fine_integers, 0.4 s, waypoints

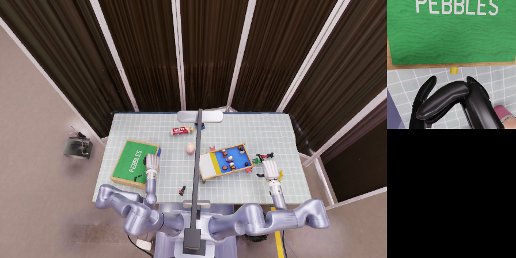R 331 -348 224, 38 64 -66, 82 9 56, 101, tips -39 70 134, -47 157 135, -43 80 79, -55 82 65, -70 77 55. L 344 286 145, 13 6 -99, 98 -18 12, 48, tips 29 87 121, 51 123 139, 44 69 83, 55 73 67, 70 70 57. Camera -106 -2 1348, 51 3 -86, 4 -100 -1
33100,-34822,22404,-16479,-22584,-12520,10100,-3946,7012,13357,-4722,15719,13520,-4253,7963,7898,-5498,8162,6508,-7033,7650,5451,34377,28602,14485,23710,19909,2182,4820,2892,8702,12056,5097,12283,13915,4420,6932,8280,5496,7274,6658,7048,7037,5687

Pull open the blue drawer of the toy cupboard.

33100,-34822,22404,-16479,-22584,-12520,10100,-3946,7012,13357,-4722,15719,13520,-4253,7963,7898,-5498,8162,6508,-7033,7650,5451,36915,25385,9071,28076,22016,110,4509,2898,8691,12070,5098,12310,13920,4420,6932,8280,5496,7274,6658,7048,7037,5687
